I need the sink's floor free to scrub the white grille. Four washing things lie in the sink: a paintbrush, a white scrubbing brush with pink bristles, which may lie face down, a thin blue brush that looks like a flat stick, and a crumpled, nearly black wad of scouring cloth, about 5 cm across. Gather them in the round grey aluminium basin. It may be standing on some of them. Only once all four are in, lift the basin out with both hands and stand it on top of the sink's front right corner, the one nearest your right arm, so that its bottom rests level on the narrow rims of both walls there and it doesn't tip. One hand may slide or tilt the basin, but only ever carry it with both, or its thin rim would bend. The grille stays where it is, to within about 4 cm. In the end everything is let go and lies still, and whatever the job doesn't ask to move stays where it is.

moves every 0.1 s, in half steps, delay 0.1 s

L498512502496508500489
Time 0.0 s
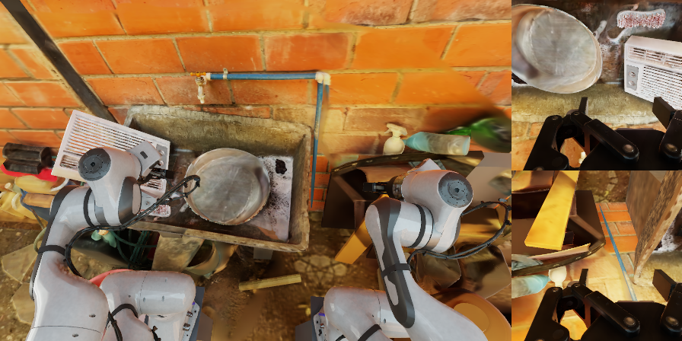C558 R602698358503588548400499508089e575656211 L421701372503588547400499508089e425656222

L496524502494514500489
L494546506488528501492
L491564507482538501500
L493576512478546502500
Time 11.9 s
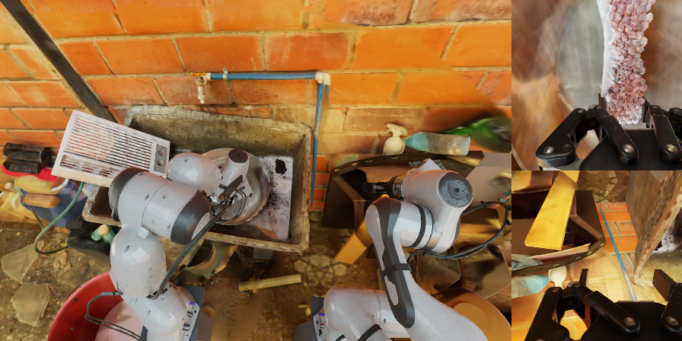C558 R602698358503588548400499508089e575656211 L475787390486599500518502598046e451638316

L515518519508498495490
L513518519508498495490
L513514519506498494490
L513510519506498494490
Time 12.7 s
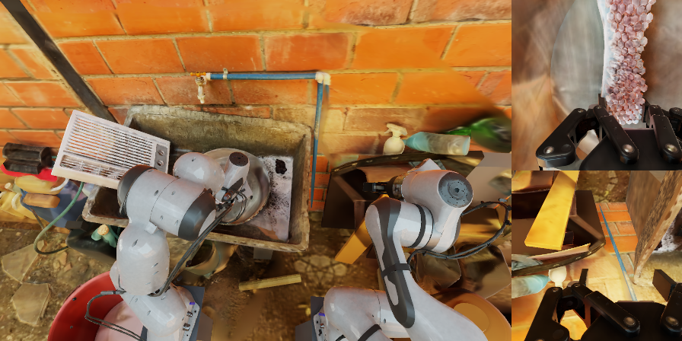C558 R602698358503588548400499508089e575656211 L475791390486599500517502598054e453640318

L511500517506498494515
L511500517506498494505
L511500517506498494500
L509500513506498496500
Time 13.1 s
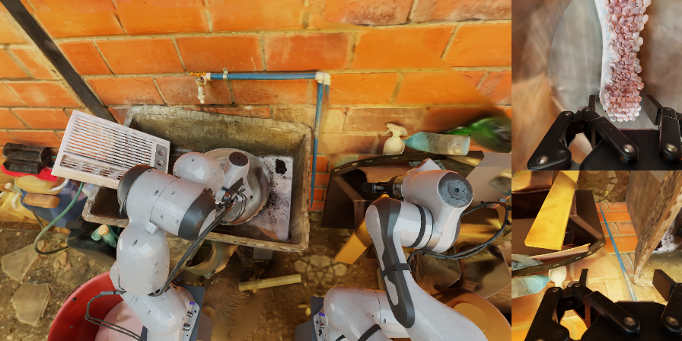C558 R602698358503588548400499508089e575656211 L476791391487599502517500598069e453640319

L505500508
L504500504
hold
hold
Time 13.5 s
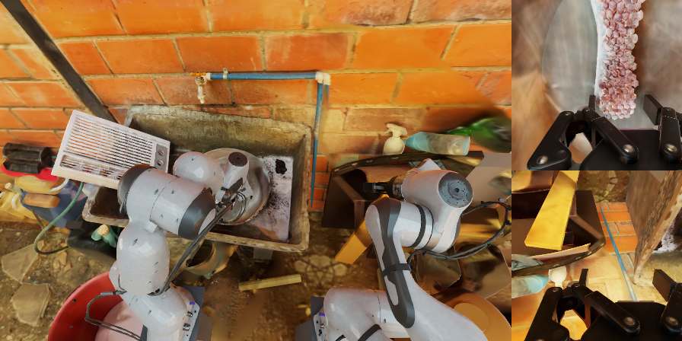C558 R602698358503588548400499508089e575656211 L477791392489599503516499599069e453641319

hold
hold
hold
L500478500
L502458498
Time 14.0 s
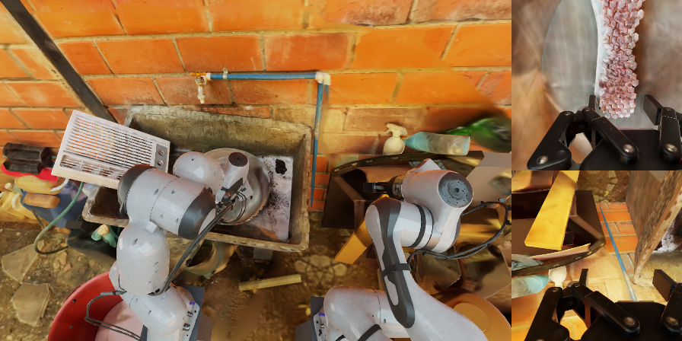C558 R602698358503588548400499508089e575656211 L477791392489599504516498599069e453640318

L514420503500496500500
L522384502498492498500
L539386513496486496509
L552400524496480496509
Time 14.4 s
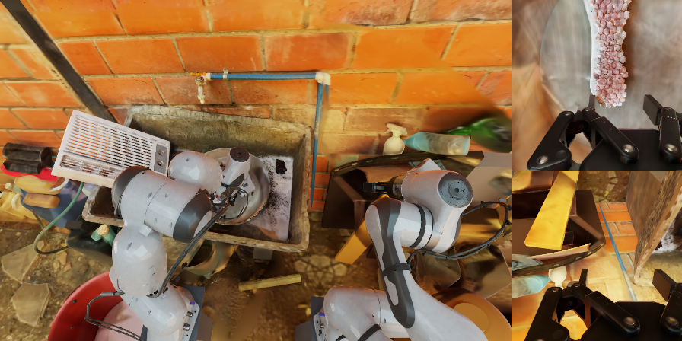C558 R602698358503588548400499508089e575656211 L480781396490599505513496599072e451638316

L560428527494478494507
L570456533492476493500
L575472538492474493500
L575482542492474493500
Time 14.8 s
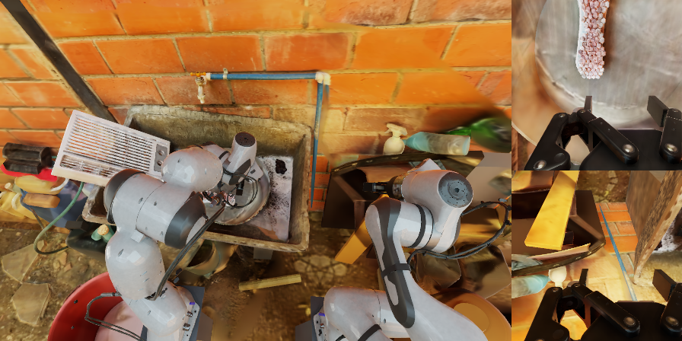C558 R602698358503588548400499508089e575656211 L489770403493600506502495600079e450637314

L579490548492474493500
L580494552492474493500
L580496552492474493500
L582498554492474493500
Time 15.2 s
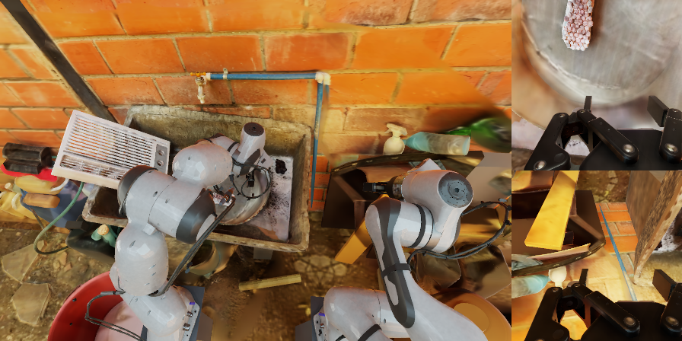C558 R602698358503588548400499508089e575656211 L499768411496600505489494599079e455641319

L584498555492474493500
L582498554492476493500
L584500557494476494500
L586502559495474492500
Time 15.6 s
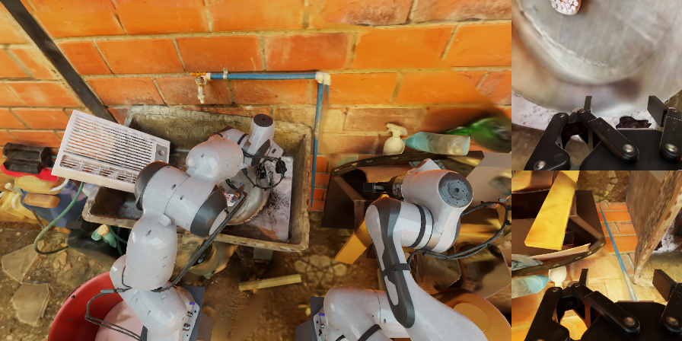C558 R602698358503588548400499508089e575656211 L509768420499600505476494597079e460647324

L584504557495474492500
L586508557495476492500
L584510557494476494500
L580510552494478494500
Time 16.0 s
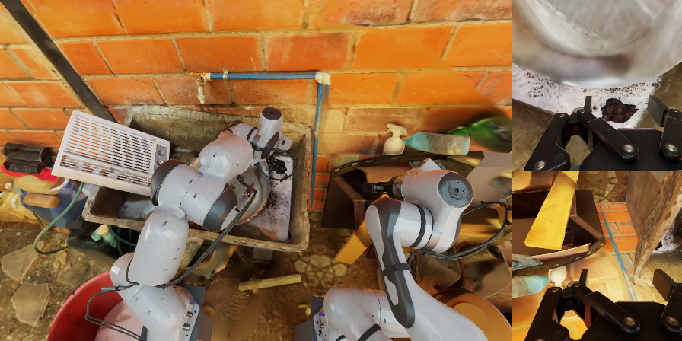C558 R602698358503588548400499508089e575656211 L518769428502600507465494594079e465653329

L565508539494482496500
L556512532494486496500
L548514524494488496500e518546529
L545514519494488496500
